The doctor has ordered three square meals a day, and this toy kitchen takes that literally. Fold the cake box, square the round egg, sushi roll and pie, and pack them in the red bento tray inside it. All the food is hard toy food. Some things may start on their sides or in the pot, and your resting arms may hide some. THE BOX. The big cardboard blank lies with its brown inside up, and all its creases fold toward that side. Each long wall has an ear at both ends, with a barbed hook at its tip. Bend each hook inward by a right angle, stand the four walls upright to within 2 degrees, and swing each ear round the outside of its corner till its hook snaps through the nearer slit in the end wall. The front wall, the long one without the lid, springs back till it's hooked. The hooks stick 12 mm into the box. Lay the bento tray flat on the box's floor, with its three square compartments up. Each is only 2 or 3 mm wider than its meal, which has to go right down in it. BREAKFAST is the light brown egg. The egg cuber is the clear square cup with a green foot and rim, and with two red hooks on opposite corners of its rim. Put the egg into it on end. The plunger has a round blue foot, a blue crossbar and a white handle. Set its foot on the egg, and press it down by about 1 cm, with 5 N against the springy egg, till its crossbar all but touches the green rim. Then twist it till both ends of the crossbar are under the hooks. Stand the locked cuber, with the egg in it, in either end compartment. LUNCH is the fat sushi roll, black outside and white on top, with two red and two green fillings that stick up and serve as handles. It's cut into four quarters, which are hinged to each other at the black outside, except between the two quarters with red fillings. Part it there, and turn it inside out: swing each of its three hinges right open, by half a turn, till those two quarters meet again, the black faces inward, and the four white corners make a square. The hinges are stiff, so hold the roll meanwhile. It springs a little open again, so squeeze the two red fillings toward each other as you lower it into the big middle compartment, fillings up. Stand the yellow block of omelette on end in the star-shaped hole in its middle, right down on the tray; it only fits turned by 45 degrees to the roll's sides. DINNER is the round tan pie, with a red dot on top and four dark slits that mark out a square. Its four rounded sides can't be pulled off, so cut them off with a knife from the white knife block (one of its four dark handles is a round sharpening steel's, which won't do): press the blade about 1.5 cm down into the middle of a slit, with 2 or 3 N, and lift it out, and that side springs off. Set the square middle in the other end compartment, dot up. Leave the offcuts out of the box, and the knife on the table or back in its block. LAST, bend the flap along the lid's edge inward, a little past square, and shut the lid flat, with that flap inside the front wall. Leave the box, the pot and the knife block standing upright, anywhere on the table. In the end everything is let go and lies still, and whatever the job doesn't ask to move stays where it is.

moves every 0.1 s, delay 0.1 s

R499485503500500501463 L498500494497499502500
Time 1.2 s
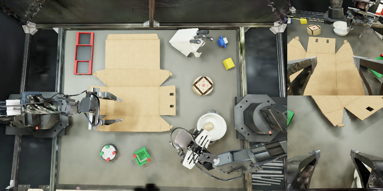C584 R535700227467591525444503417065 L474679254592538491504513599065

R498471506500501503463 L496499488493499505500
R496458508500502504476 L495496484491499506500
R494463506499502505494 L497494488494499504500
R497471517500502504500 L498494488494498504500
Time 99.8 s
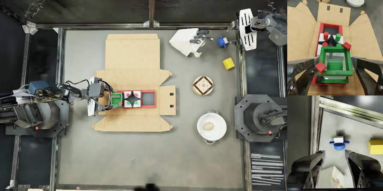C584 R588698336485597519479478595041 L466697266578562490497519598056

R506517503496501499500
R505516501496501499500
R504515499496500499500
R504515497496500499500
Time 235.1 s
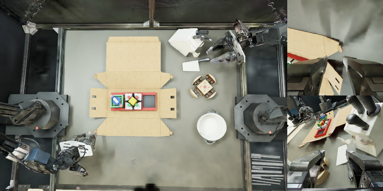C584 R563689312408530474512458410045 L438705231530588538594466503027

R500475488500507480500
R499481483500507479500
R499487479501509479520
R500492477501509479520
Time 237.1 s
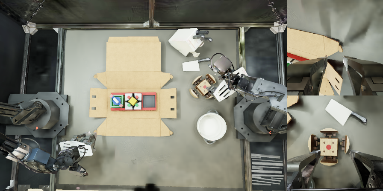C584 R567698285474593527423497436064 L438705231530588538594466503027

R496511501502500496500
R495510501
R495510501501499499500
R495510501
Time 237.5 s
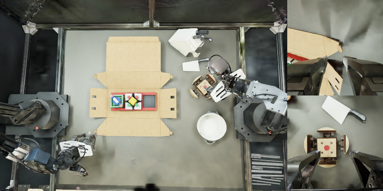C584 R567700285477593529422500437064 L438705231530588538594466503027

R495510501
R495509501
R495507501
R496505501
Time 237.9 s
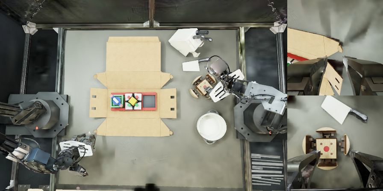C584 R567702285476593529422500437064 L438705231530588538594466503027

R496504500
R496504501
R496503501
R497502500
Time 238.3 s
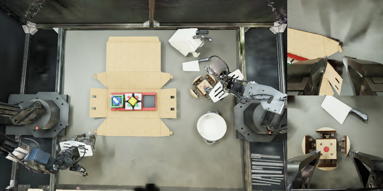C584 R567703285477593529422500437064 L438705231530588538594466503027

R496500500
R497500500
R497499501
R498498501
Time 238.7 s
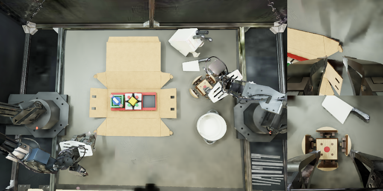C584 R566704285477593528423501436064 L438705231530588538594466503027

R498498502
hold
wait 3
R491497498501500502500
R482495496
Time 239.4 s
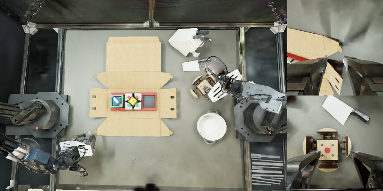C584 R565703286476593529422500437064 L438705231530588538594466503027

R485496495
R490498496
R494500496
R498506496
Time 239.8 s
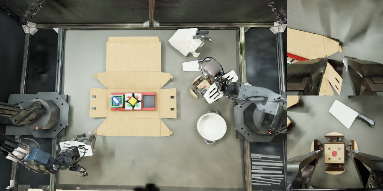C584 R561702284475592529423499436064 L438705231530588538594466503027

R502511496
R504514497
R506514496
R507512496499500498500
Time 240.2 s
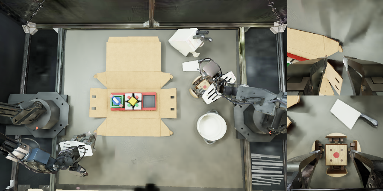C584 R560705284474592530423499436064 L438705231530588538594466503027

R506510497
R506510497
R505511498
R505511497
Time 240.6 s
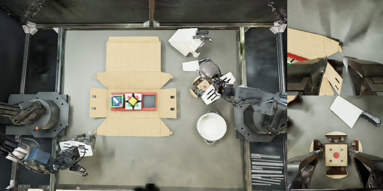C584 R560707284474592529423499436064 L438705231530588538594466503027

R505509498
R506507497
R506506498
R506505498
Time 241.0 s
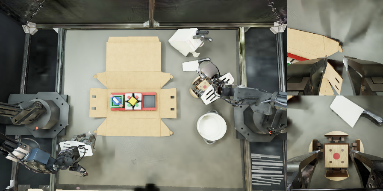C584 R560708284474592530423499436064 L438705231530588538594466503027

R506504497
R506504498
R506504497
R504502499
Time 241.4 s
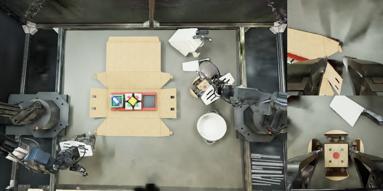C584 R561709283475592529423499436064 L438705231530588538594466503027

R502501499
hold
hold
R501500500500500500480
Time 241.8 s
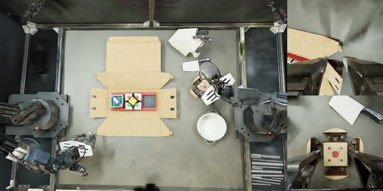C584 R561709283476593529423500436064 L438705231530588538594466503027

R501500500500500500480
R500500500500500500488
R500500500500500500489
R500500500500500500489
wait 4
R498487501501500501490
R496473502501500502490
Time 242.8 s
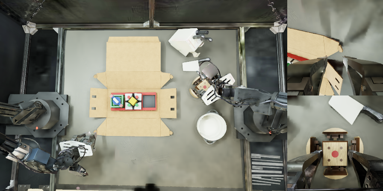C584 R562709283476593529423500436056 L438705231530588538594466503027

R494462502501500503490
R493458501
R481458497500494500490
R470459493500488497490
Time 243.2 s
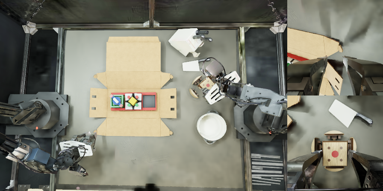C584 R561697283476593529424501435056 L438705231530588538594466503027

R460470490501485496490
R456481489501484496490
R459488491501486497490
R459491491502486498490
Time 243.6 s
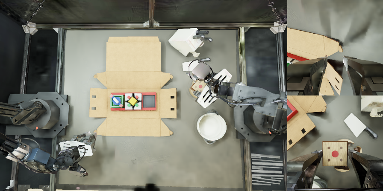C584 R548689280477594525437506422056 L438705231530588538594466503027

R457493491502485498490
R459494492502486498490
R458493491501486499490
R456493491501485499490
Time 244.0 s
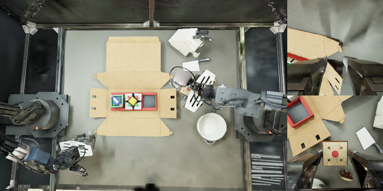C584 R536689277477595523452510413056 L438705231530588538594466503027

R458493490501486499490
R457493490501486499490
R455492489501485500490
R458492490501486500490
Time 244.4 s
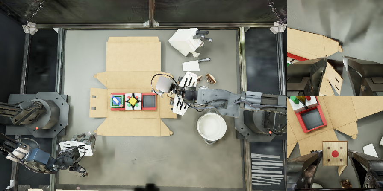C584 R522689274477595520469512406056 L438705231530588538594466503027

R458492490501486500490
R456493489501485500490
R459492490501486501490
R464501490501488500490
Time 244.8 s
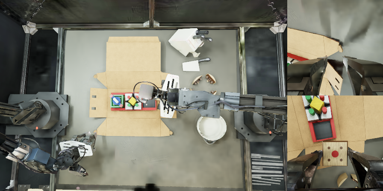C584 R509689271477596517487514402056 L438705231530588538594466503027

R470509491501490500490
R475511492501491500490
R477508493500492501490
R480502494500494502490
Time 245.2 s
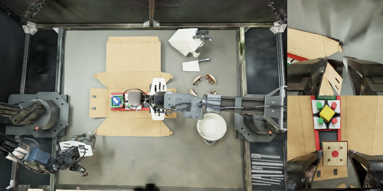C584 R502695269479597515499515401056 L438705231530588538594466503027

R486497496500497502490
R490492496500498503490
R492490497500499503490
R492490497500499503490
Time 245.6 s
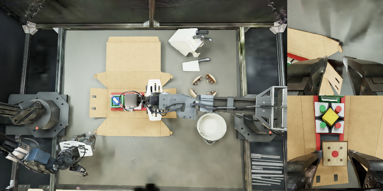C584 R500697269479597515501515401056 L438705231530588538594466503027

R494494497500499503490
R495498497500499504490
R497501498
R499502498
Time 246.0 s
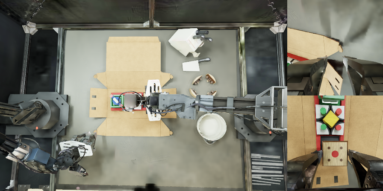C584 R499698268477596514501515401056 L438705231530588538594466503027

R500503498
R499504498
R499505499
R500505498
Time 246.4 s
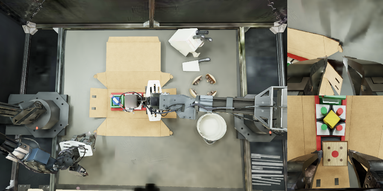C584 R499700268477596514501515401056 L438705231530588538594466503027

R500502499
hold
R499498499
hold
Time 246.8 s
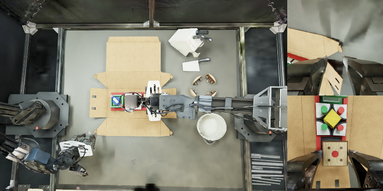C584 R499701268476596514501515401056 L438705231530588538594466503027

R499498499
R500498500
R500498499
R500498499
R499498499
R500498500
R499498500
R499497500
R499498500
hold
R500501500
R500504500
R501506500500500499490
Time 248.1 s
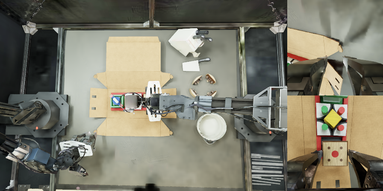C584 R499701268476596514501515401056 L438705231530588538594466503027

R501508500
R501508500
R500509499
R500512498
R500510498
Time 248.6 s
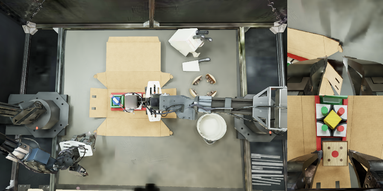C584 R499701268475596514501515401056 L438705231530588538594466503027

R501508499
R501508501
R501508500
R501507500
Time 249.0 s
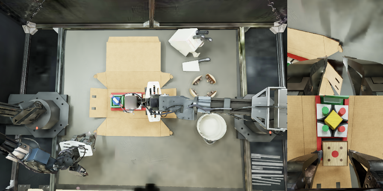C584 R499702268476596514501515401056 L438705231530588538594466503027

R501505500
R500503500
hold
hold
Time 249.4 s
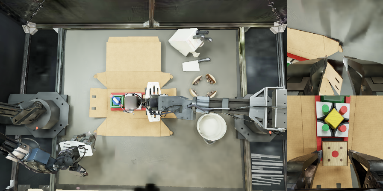C584 R499704267477596514502515401056 L438705231530588538594466503027

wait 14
R495497498500500502490
R490495495
R490496495
R492497493
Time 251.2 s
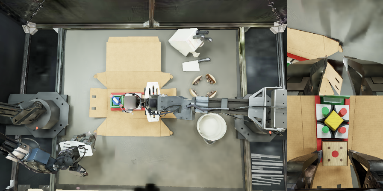C584 R497703267476596514501515401056 L438705231530588538594466503027

R495499494
R496499496
R499503495
R502507496500500500490
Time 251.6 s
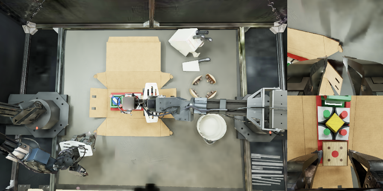C584 R496703267476596515501515401056 L438705231530588538594466503027

R503507496
R504508496
R503506497497499502490
R503503498494499506490
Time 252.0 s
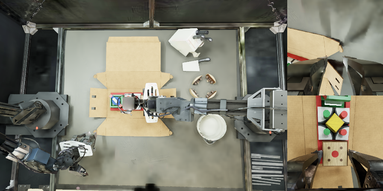C584 R496703267474596514500515401056 L438705231530588538594466503027

R504505499492499507490
R504507498492499507490
R504506498494500505490
R504507498495500503490
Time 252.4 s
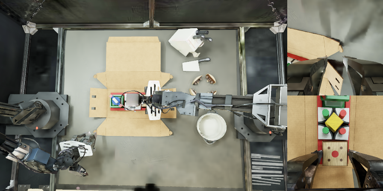C584 R497704267466594506500507400056 L438705231530588538594466503027

R504509497496500502490
R504510497496500502490
R505512497495500502490
R505511497496499501490
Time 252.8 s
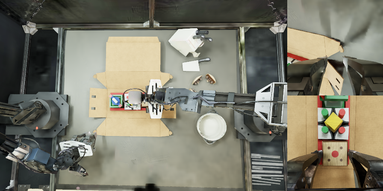C584 R497705268462592502500502400056 L438705231530588538594466503027

R505510497
R506512497
R506511497
R505511497
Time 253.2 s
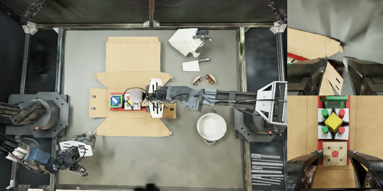C584 R497705268461592501500501400056 L438705231530588538594466503027

R505510497
R506511496
R506511497
R505510497
R505510497
R506511497
R506511497
R505510497
R505510497
R506511497
R506511496
R506511497
R506509497
R506508497499500497490
R503498498499500498490
R500490498500500500490
R502490499504500495490
R502491501508500491490
R503488501511499489490
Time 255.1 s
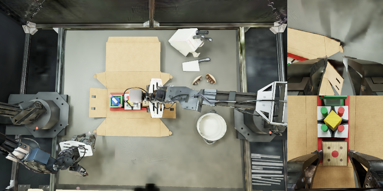C584 R498703268467594505499504400056 L438705231530588538594466503027

R505489500513498488490
R504492501509498492490
R501496499504498497490
R499498501
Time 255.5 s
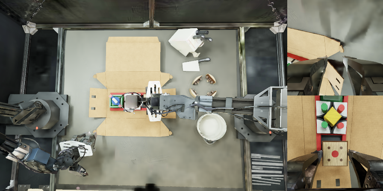C584 R500700268477596514501515401056 L438705231530588538594466503027

hold
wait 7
R499499500
R498500499
R499503500
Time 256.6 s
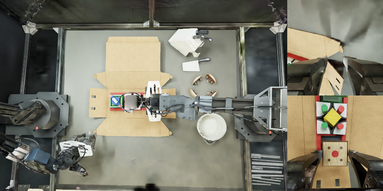C584 R499700268476596514501515401056 L438705231530588538594466503027

R501507500
R502508499500500499490
R503509499
R503510499
